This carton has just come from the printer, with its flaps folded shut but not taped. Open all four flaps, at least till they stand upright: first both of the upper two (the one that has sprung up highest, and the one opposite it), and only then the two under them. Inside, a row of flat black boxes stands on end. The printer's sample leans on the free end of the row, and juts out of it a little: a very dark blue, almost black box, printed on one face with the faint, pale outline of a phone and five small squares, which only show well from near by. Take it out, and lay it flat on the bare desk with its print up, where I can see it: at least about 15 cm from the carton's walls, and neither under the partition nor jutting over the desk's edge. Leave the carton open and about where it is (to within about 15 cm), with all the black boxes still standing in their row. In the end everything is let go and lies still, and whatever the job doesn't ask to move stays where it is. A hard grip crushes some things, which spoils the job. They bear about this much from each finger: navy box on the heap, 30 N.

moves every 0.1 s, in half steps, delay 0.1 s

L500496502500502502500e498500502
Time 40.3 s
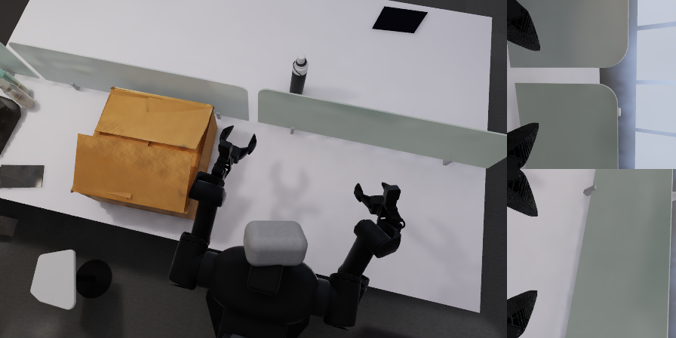C573 R607849345494560580600503505093e569840236 L480845402538526589592498461093e434841265

L501488504505506503500e489498508
L502474508509512506500e478496514
L500466510510516512500e468492524
L499454515516520517500e459488532
L500446512519526523500e452482538
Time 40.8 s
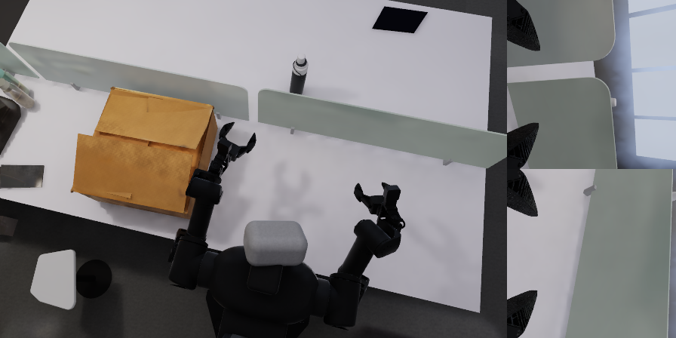C573 R607849345494560580600503505093e569840236 L481841403544524587589504454093e431840267

L500448508517532527500e445478541
L495446505518534531500e440470546
L486448501517534535500e436464547
L478454494514534542500e434456547
L469460490513534546500e432450548
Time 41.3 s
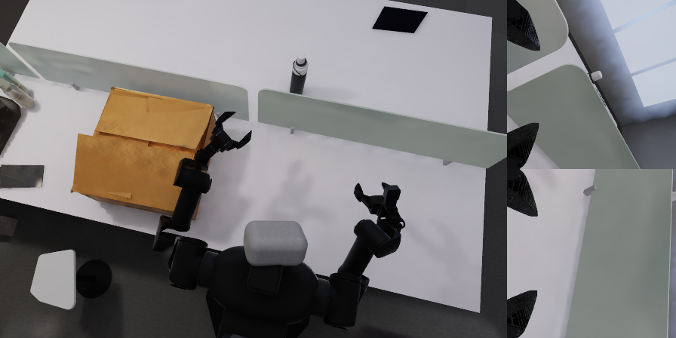C573 R607849345494560580600503505093e569840236 L481827403564527572562536431093e415832278

L459464486509534549500e431442544
L442472485506532552500e433436541
L428474483504528554500e433430535
L411478480501522557500e439428530
L400478478497518558500e441426523
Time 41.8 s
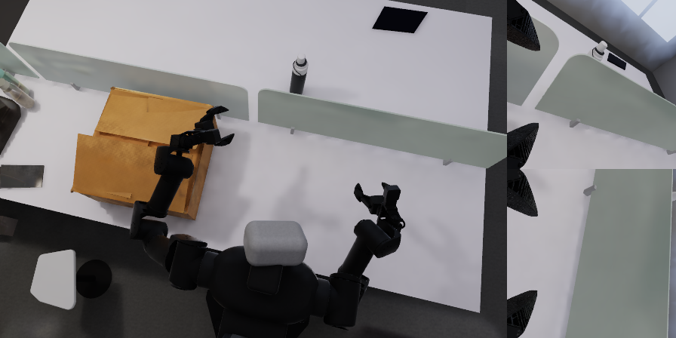C573 R607849345494560580600503505093e569840236 L467820398565555553516558420093e398817289

L390474478494512556500e447424518
L384470477494508554500e451426511
L385466473491504551500e458430506
L389462472490500545500e464434503
L397460473491498540500e469440500
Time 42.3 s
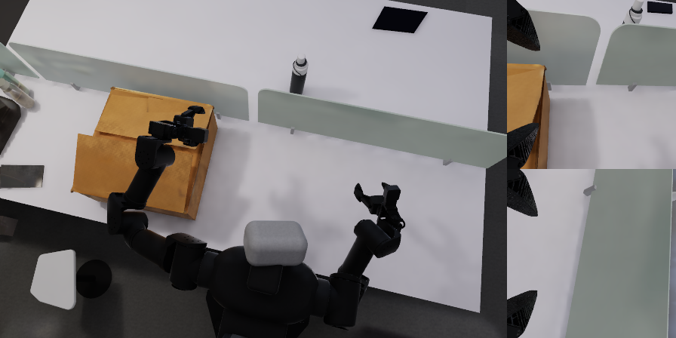C573 R607849345494560580600503505093e569840236 L439814390535584542481550416093e386799293

L408462475492496534500e475450497
L427466479495496527500e481460496
L446474484498496521500e487470496
L468482490498498513500e491482498
L487492496e498492500
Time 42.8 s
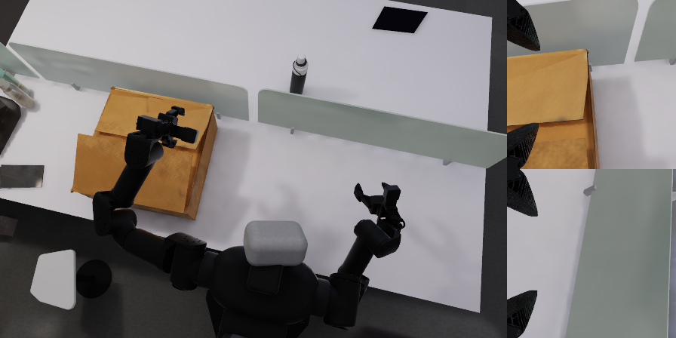C573 R607849345494560580600503505093e569840236 L420806384511592537472539412093e380788292

L496498501
hold
hold
hold
L481524497492498502460
L462546493483496505460
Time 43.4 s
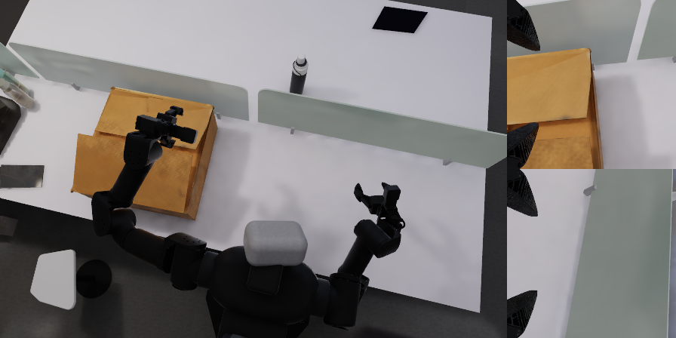C573 R607849345494560580600503505093e569840236 L418806384510593536471537412090e380787292

L453558491479496506460e484464491
L454558493479498506460e484458491
L451558491479496508460
L462562493481496506460
L472562493484498503467e501492504
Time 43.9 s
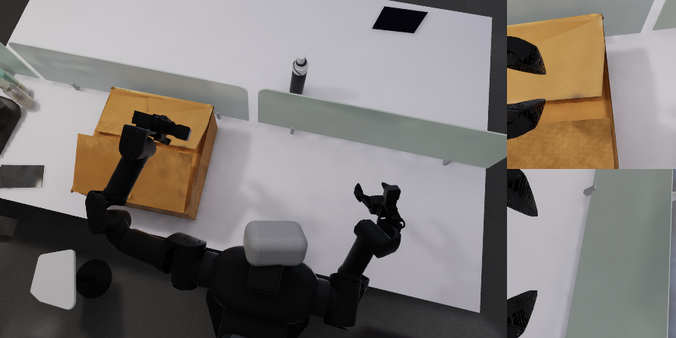C573 R607849345494560580600503505093e569840236 L407820382504598520472520406026e378782291

L480564494484500503482e499490504
L482562491487500505500
L491564494488500502500
L494556491490494502500
L497546486492490500500
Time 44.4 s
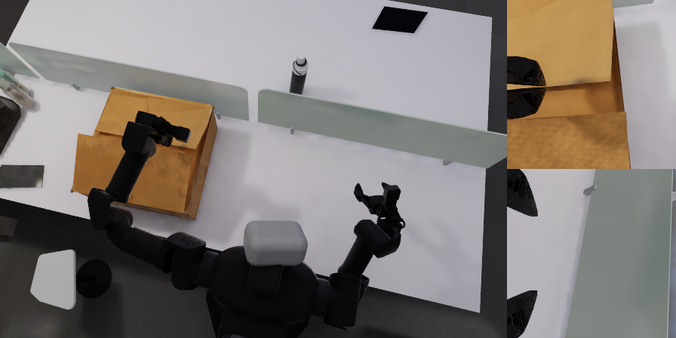C573 R607849345494560580600503505093e569840236 L403836380501600508473508404000e379782292

L497504482503478495500e479460477
L498470478511468494500e464424460
L487448474516468497500
L488450470515468495500
L483448465515470493500
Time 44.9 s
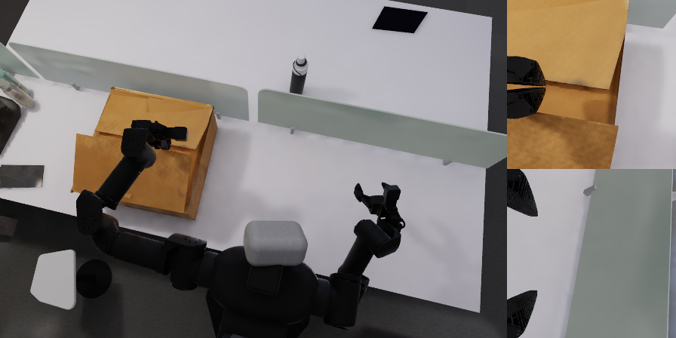C573 R607849345494560580600503505093e569840236 L403832376506598517499517401000e374768284

L481448465519472492500
L473444466521472492500
L479444467520472488500
L469442463522472488500
L459440457522472486500
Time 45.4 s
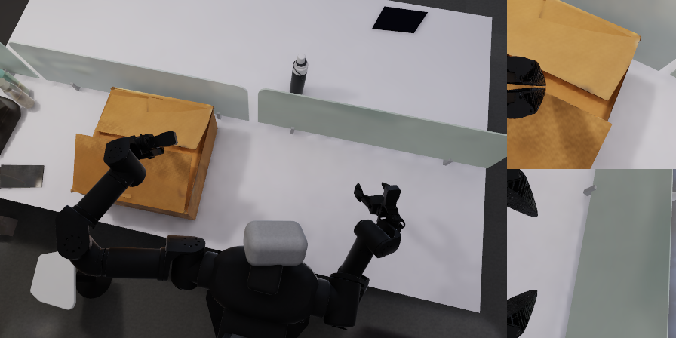C573 R607849345494560580600503505093e569840236 L399818368510593536527533409000e373742265

L443440446521470484500
L431440440521472484500
L436454441518476486500
L443466448514478489500
L452472452510482490500
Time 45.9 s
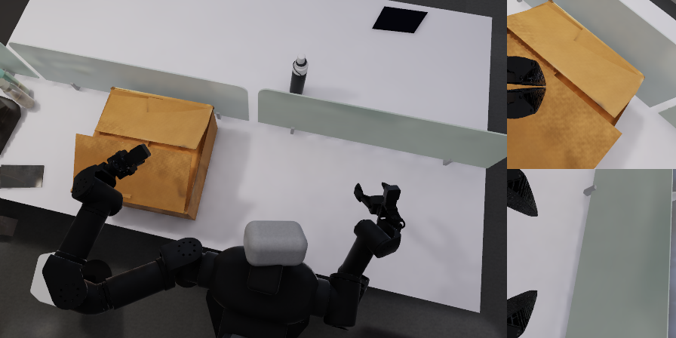C573 R607849345494560580600503505093e569840236 L386804355511583555551542425000e377737237

L468480470507488493500
L469486465505488493500
L461486455507486493500
L449484449509482492500
L467492466505488495500
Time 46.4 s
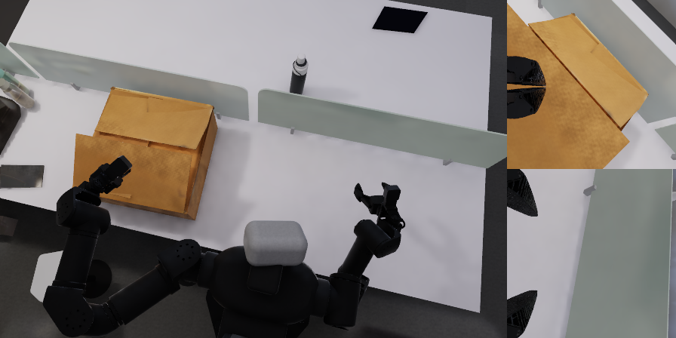C573 R607849345494560580600503505093e569840236 L375799345509578562563543436000e383739222

L469496463503490495500
L460496453505488493500
L449494445507482493500
L465496464503488495500
L469504463503490495500
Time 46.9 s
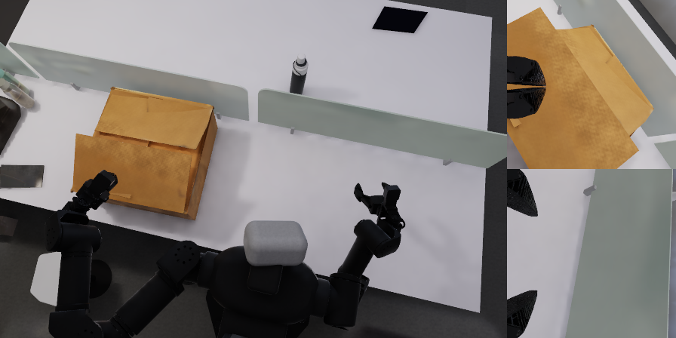C573 R607849345494560580600503505093e569840236 L366798334507575565572542445000e389742211

L462512452503488495500
L454516442503484493500
L472512461501490496500
L470514461501490496500
L464520452501488496500
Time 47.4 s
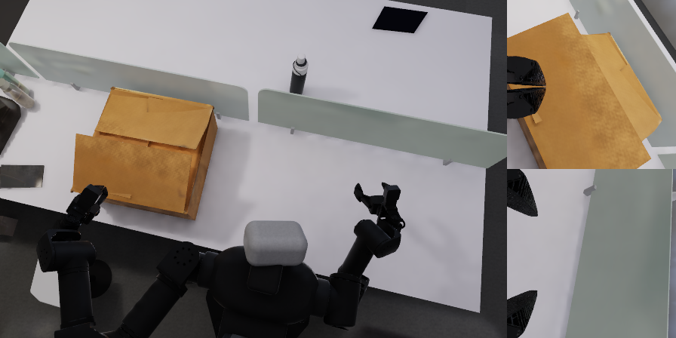C573 R607849345494560580600503505093e569840236 L358800324503574567579540453000e394746203

L457524443503486493500
L474516462501492496500
L472518461501490496500
L469524453501488496500e518530478
L460530442501484494500e522534477
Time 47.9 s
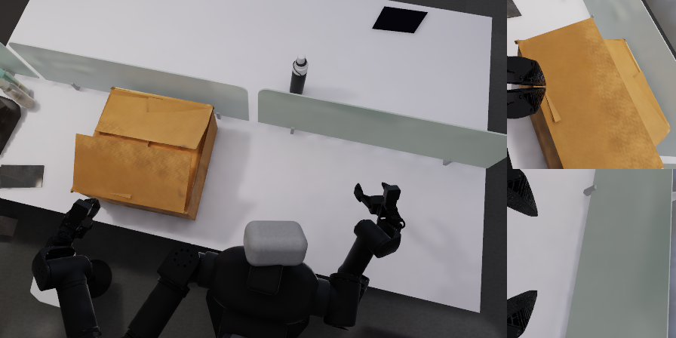C573 R607849345494560580600503505093e569840236 L349805311499573568584537461000e400751198

L475518464501490496500
L481526465499490494500
L483540456497488493500
L478550447495484493500
L485534466497490494500
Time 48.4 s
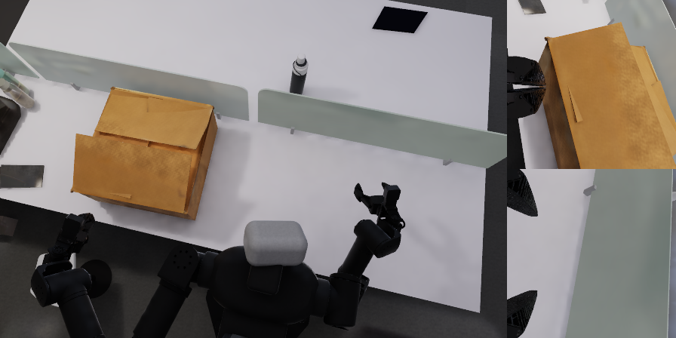C573 R607849345494560580600503505093e569840236 L343814300496574567590532470000e404756194

L490538469495490495500
L491552465493488493500
L490562459492486491500
L493542473495490495500
L497546482493490495500
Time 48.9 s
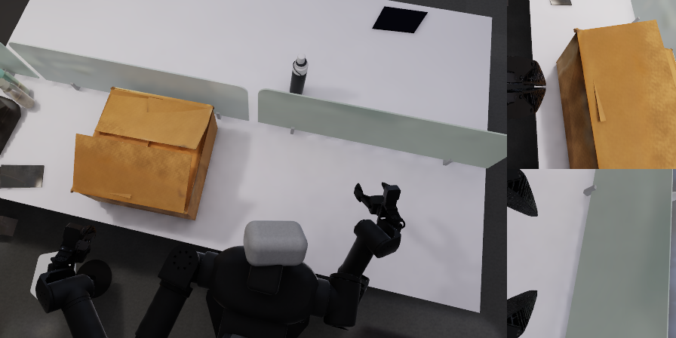C573 R607849345494560580600503505093e569840236 L340825291494578563594526478000e405758193

L497562486491490494500
L504574489490490492500
L501548494493492495500
L501548496493494495500
L502562498491492494500
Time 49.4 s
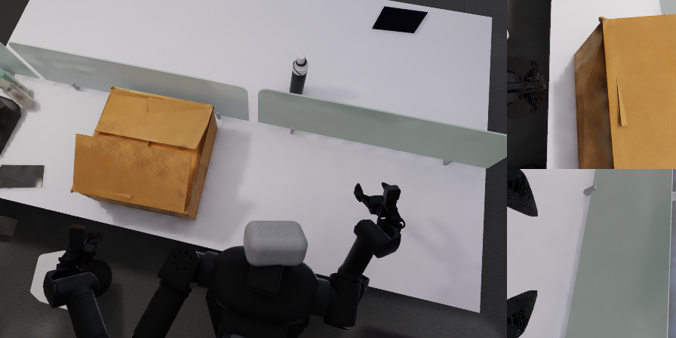C573 R607849345494560580600503505093e569840236 L339839288492582556597520484000e403760194

L503576495488490492500
L504550499493494495500e479498516
L519506525504500497500e493494505
L531478543510504500500
L539468556515506501500
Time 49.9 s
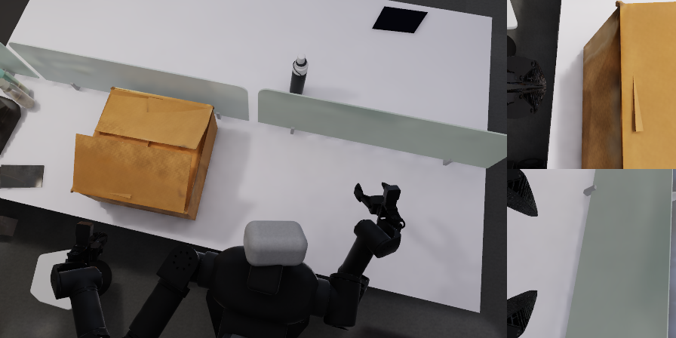C573 R607849345494560580600503505093e569840236 L342849290493584553598516488000e398761197

L524480532510502500500
L522480532510502500500
L529472545512504500500e500496500
L540464558514506499500e498496500
L528476537510504500500
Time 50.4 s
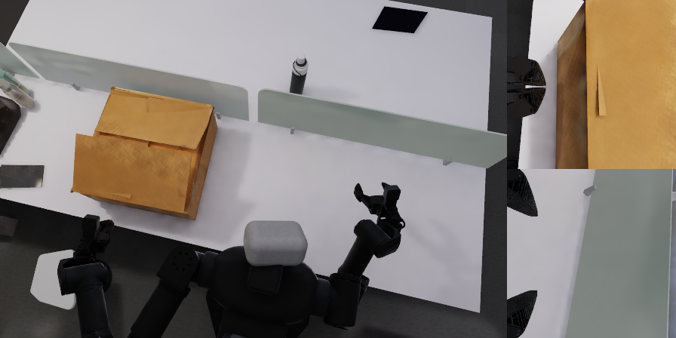C573 R607849345494560580600503505093e569840236 L349842302495578562598517487000e399763196

L528480539510504500500
L534478550512502500500
L542476561514504499500
L531484543510504498500
L530490541509504496500
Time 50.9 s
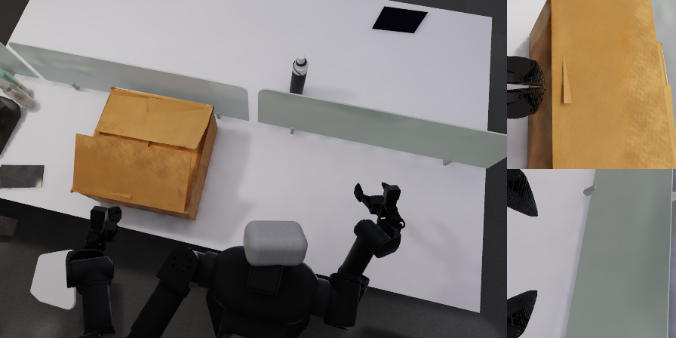C573 R607849345494560580600503505093e569840236 L357837313496572570597518486000e399765196

L534490552511502496500e484508513
L547490562513502495500e479512516
L535496542508502498500
L535500542507502497500
L537502554509502494500
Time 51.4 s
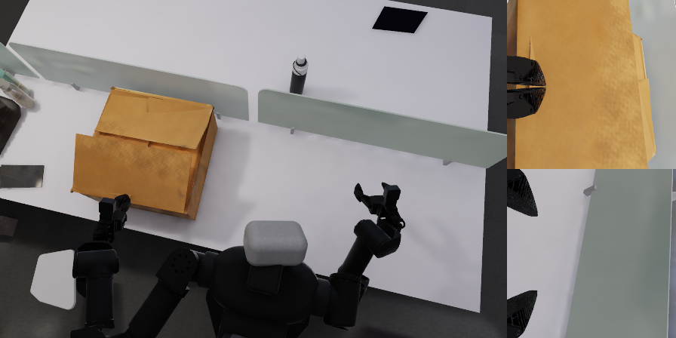C573 R607849345494560580600503505093e569840236 L365835325499564576598517487000e395769200

L547502562511504492500
L533502543507502495500
L533506543507502495500
L539510554509500492500
L546510560510500490500
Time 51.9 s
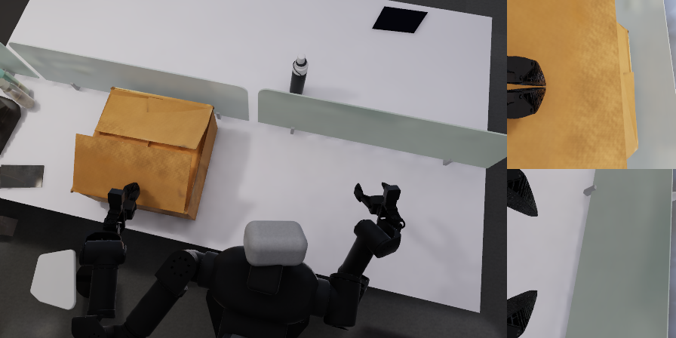C573 R607849345494560580600503505093e569840236 L373835337503559581598514487000e390775204

L533508543507502495500
L531508543507502495500
L534510552509500492500
L544510559509500492500
L533508543507500495500
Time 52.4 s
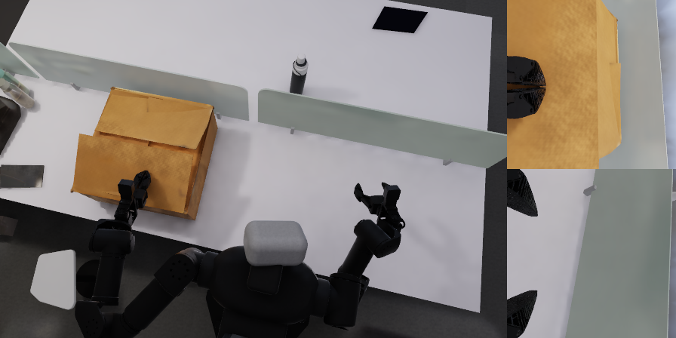C573 R607849345494560580600503505093e569840236 L382838350506552585599509487000e385784212

L529506535505502495500
L521508533505500495500
L522506530505500495500
L517506523
L516504519502502498500
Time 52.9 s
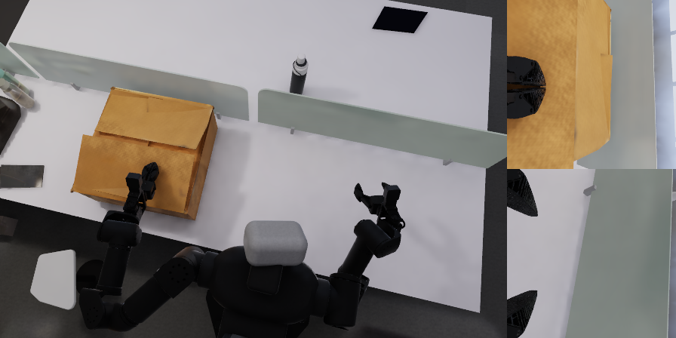C573 R607849345494560580600503505093e569840236 L389839360508547588599505488000e383790220

L513502516504502497500
L509504513
L509504513
L509502513502500498500
L509502513
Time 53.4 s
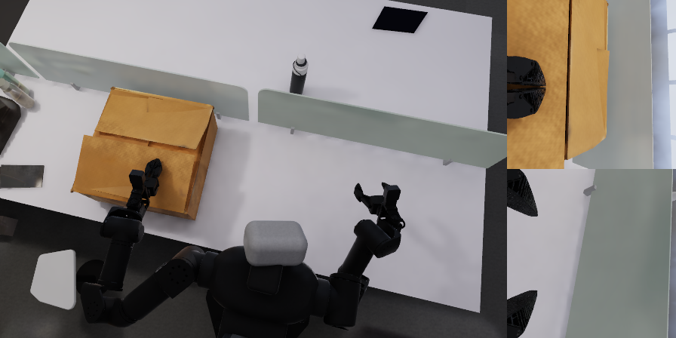C573 R607849345494560580600503505093e569840236 L391840364510545589599504487000e382793223

L506502509
L503500506
L500502500
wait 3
L518462517498506509500
L535424534493512518500
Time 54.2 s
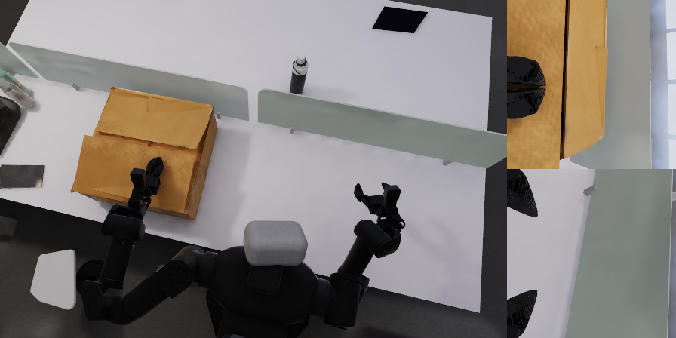C573 R607849345494560580600503505093e569840236 L393840366510546588599503487000e380793226

L549422552497514517500
L549450556501512514500
L551470551498510513500
L533480534500506508500
L533480536499508506500
